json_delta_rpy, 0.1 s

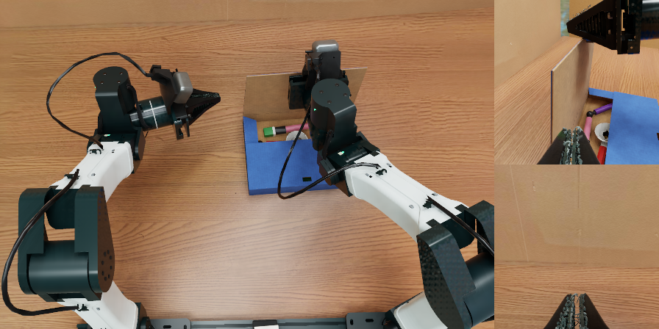R 484 -91 224, 98 7 -20, 7 -100 1, 0. L 421 92 200, 30 -95 -11, -95 -31 3, 0. Camera 20 33 895, 36 0 -93, -3 -100 -1

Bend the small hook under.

{"right": {"position": {"x": 0.1, "y": 0.3, "z": 4.0}, "rotation": {"roll": -0.1, "pitch": 1.4, "yaw": 0.0}}, "left": {"position": {"x": 0.1, "y": 0.0, "z": -0.3}}}
